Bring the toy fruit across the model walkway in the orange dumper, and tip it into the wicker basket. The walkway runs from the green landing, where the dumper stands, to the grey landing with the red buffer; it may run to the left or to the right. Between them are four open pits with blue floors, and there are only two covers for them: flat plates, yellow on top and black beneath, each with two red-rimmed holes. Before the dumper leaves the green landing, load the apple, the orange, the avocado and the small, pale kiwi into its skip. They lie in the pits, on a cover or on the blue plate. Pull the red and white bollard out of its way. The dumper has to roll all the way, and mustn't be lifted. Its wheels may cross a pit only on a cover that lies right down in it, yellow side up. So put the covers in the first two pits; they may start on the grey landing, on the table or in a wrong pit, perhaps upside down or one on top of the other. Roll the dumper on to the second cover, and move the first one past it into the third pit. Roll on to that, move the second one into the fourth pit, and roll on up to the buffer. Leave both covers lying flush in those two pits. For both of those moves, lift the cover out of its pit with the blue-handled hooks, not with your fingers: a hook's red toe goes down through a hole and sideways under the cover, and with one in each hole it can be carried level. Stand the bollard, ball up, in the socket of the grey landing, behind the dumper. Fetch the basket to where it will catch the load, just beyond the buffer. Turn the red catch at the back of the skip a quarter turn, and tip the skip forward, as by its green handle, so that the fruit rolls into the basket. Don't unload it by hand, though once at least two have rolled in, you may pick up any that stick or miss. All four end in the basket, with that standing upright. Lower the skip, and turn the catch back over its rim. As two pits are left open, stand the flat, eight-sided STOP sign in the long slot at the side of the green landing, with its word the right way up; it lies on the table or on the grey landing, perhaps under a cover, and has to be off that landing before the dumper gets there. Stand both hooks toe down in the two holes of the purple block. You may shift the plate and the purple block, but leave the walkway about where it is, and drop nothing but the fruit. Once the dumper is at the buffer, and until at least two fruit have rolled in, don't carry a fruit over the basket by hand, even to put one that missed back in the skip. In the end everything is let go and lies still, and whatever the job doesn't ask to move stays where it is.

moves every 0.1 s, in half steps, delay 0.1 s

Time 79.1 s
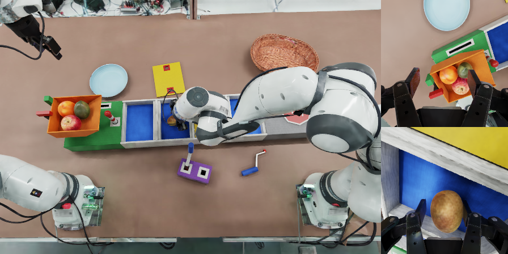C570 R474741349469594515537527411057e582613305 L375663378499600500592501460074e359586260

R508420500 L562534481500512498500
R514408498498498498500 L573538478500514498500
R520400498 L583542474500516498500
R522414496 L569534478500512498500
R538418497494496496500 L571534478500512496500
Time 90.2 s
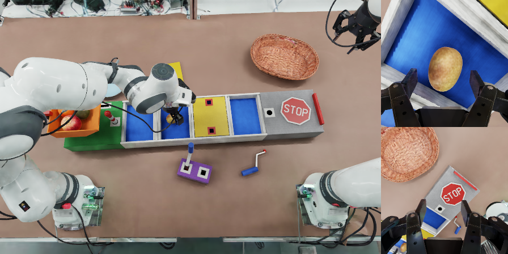C570 R627661384500600499566499425057e641586264 L474738350499600500563500422074e401596297

L502534502
L502534502
L500528502
L500522502
L500516504
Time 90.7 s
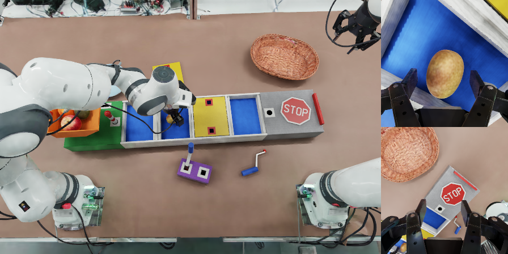C570 R627661384500600499566499425057e641586264 L474741349499600500563500422074e403597298

L502512504
L502512504
L502512502
L502512502
L502512502
L502512504
L500512504
L500512502
L500510502
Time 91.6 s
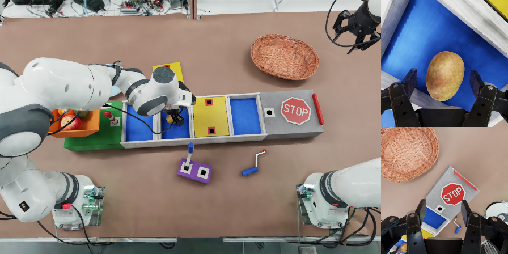C570 R626661383500600499566499425057e641586264 L474742350499600500563501422074e403598298

L500508500
L500508500
L500508500
L500508502
L500508502
L498508502
L498506500
L498506500
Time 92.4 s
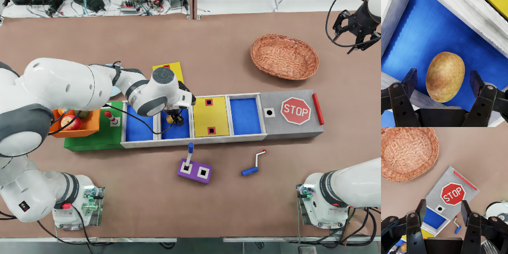C570 R626661383500600499566499425057e641586264 L475742350500600500563501422074e403598298

L500506500
L500504500
L500504500
L500504500
L500504500
L500504502
L498504500
L498504500
hold
L500502502500500500460
L500502502500500500460
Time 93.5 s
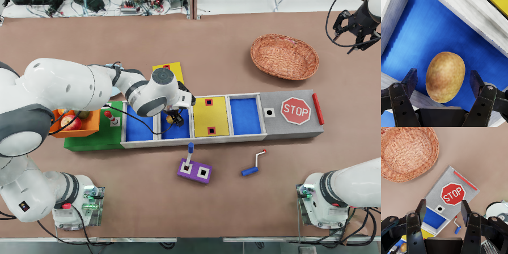C570 R627661384500600499566499425057e641586264 L474742350500600501563501422072e403598298

L500502502500500500460
L500502500500500500460
L500502500500500500460
L500502500500500500460
L500502500500500500460
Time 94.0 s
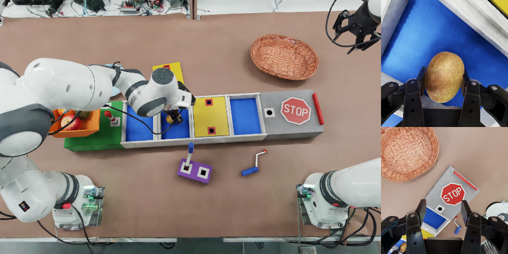C570 R627661384500600499566499425057e641586264 L474742350500600501563501422046e403598298

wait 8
L500472500
L500442500
L496408500500506500490
L490374498498510500490
L478342496498524500490
L468324493498536500490
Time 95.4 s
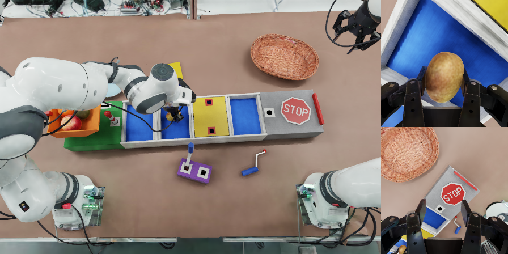C570 R626661383500600499566499425057e641586264 L475732351500600502561502421046e399595294

L470362489496530500490
L462362487496536498490
L456364485494544498490
L440364485494554498490
L428360482494558498490
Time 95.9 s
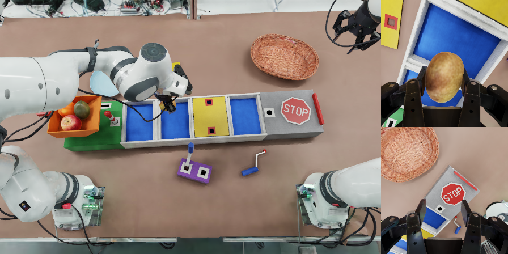C570 R626661383500600499566500425057e641586264 L469709352498600503541503409046e387588284

L416380482494556498490
L406402480492552496490
L413428476492544496490
L407452474492542496490
L405466474492540496490
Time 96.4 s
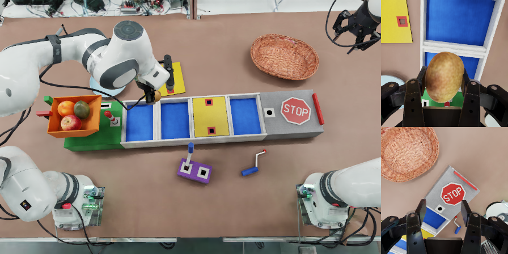C570 R626661383500600499566499425057e641586264 L455694354498600503512503401046e375585275

L399472474494542496490
L423476474494532496490
L419476474496532496490
L413478474496534496490
L398480478496538496490
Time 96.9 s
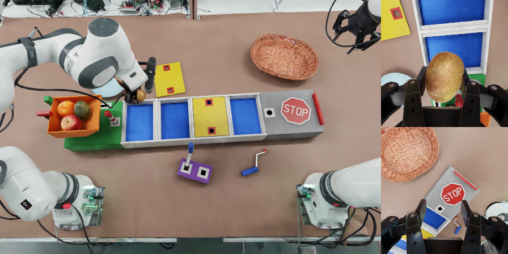C570 R626661383500600499566499425057e641586264 L441693353499600501493501400046e367585269

L412478480498532498490
L408478480498532498490
L404478480500534498490
L396478480500540498490
L412478480498532498490
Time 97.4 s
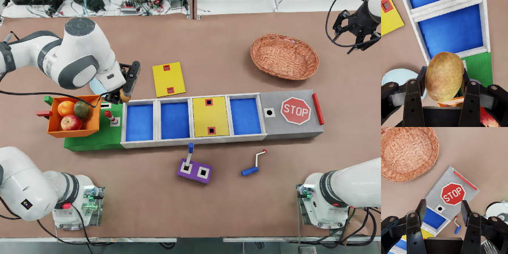C570 R626661383500600499566500425057e641586264 L426693353499600501475500403046e360586263

L410478478498532496490e450518431
L408478480500536498490
L396480482500540498490
L414480480500532498490
L414480478500532496490
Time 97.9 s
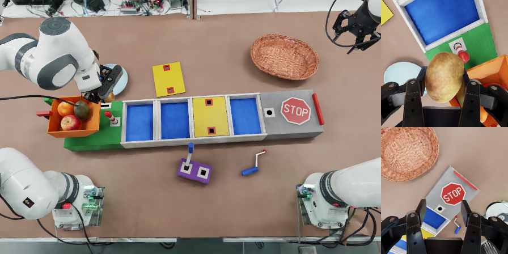C570 R626661383500600499566500425057e641586264 L410692354499600500459499409046e353588256

L410480478500536496490
L400482480500540496490
L418480478500532496490
L418480478500532496490
L414480478500536496490
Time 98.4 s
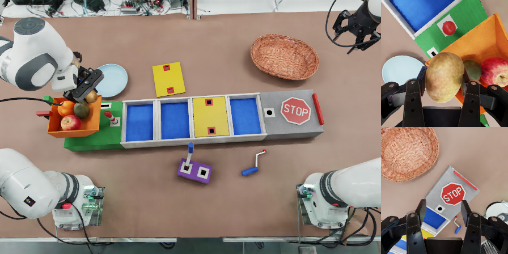C570 R626661383500600499566500425057e641586264 L395692354499600500444499417046e347590250

L404482480500540498490
L422482478500532496490
L428490478500530496490
L437496477500528496490
L438500479500528496490
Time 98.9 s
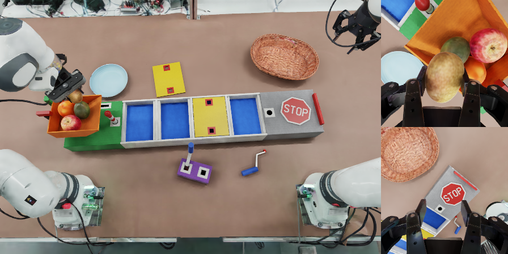C570 R626661383500600499566500425057e641586264 L381693354499600500431499428046e343593246

L444500479500526496490
L460504481502520496490
L476506481502514496490
L488506484502512496490
L494506486504510496490
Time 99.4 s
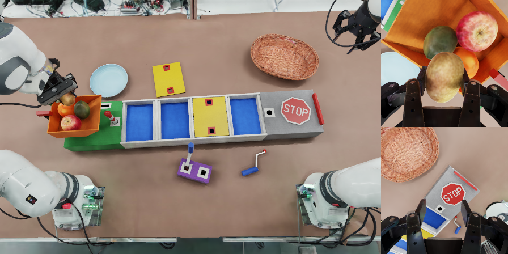C570 R626661383500600499566499425057e641586264 L374697352498600498425498434046e341594244

L492506490504510496490
L492506490504510496490
L490506492502508496490
L490502492502508496490
L490498494502508496490
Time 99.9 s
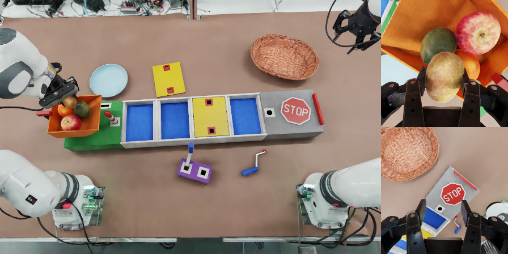C570 R626661383500600499566500425057e641586264 L374700352499600499425498434046e341594244

L492494494502508496490
L492492496502508498514
L492490496502508498513
L492490496502508498513
L492490496502508498508
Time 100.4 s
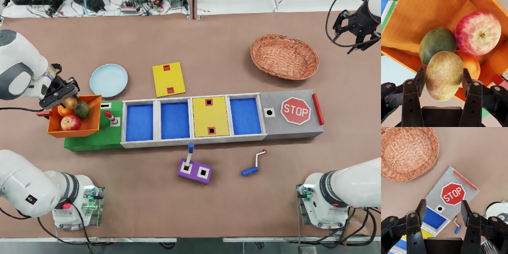C570 R626661383500600499566500425057e641586264 L374700352499600499424499435059e341594244

L492490496502506498500
L492490496502506498500
L494490496502506498500
L496490494502506498500
L496490494502506498500
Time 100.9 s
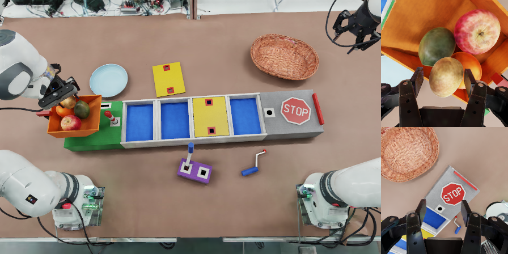C570 R626661383500600499566500425057e641586264 L374700352499600499424499435059e341594244

L496490494
L496490494
L496490494
L496490494
L498490494
L500490494
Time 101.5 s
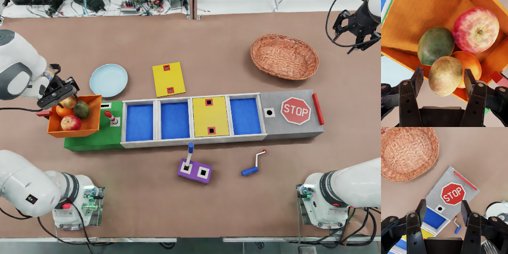C570 R626661383500600499566500425057e641586264 L373700352499600499422499437059e341595244

L504492494
L504496492
L504498494
L502500494
L502500496
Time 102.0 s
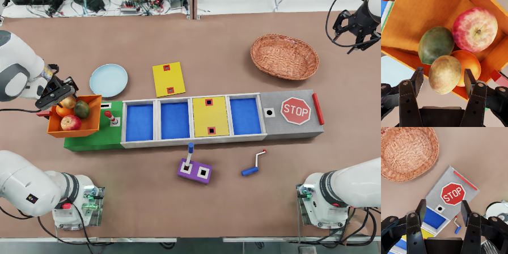C570 R626661383500600499566500425057e641586264 L373699352500600501422501438059e340595242

hold
hold
hold
hold
hold
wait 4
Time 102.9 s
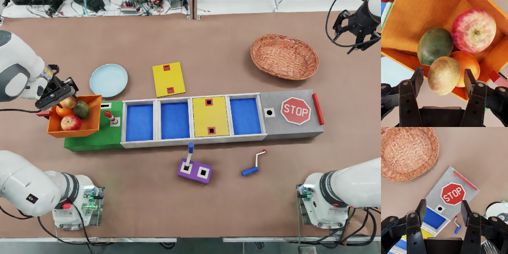C570 R626661383500600499566500425057e641586264 L373699351500600500422500438059e340595242

hold
L506476506500496500468
L512454510500496500468
L529452533500490504470
L547460553502484508486
L559476563500480510500
